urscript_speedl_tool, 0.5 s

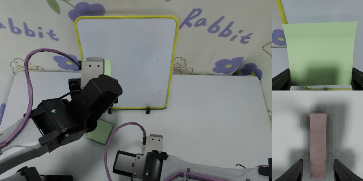R 44 694 16, 0 100 9, 99 1 -11, 38. L -113 515 244, -2 61 79, 100 4 -1, 75. Camera 728, 0 92 38, 100 0 0

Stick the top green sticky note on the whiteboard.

speedl(in_tool([0.000, 0.000, 0.000, 0.00, 0.00, 0.00]), a=5) # right
rq_move(149) # right
speedl(in_tool([0.033, 0.004, 0.014, 0.02, 0.09, -0.04]), a=5) # left
rq_move(48) # left
